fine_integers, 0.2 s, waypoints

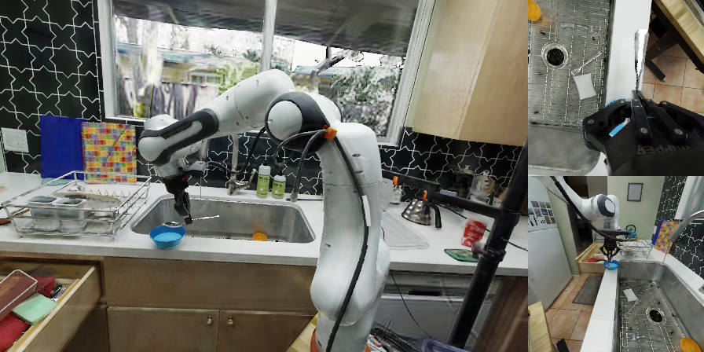R 549 13 95, -24 -20 -95, -73 68 4, 5. Camera -113 492 505, 58 -77 -28, -77 -63 10
54918,1283,9494,11392,-25954,1229,490

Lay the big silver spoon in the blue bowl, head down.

56268,2266,10143,9857,-25810,1772,0
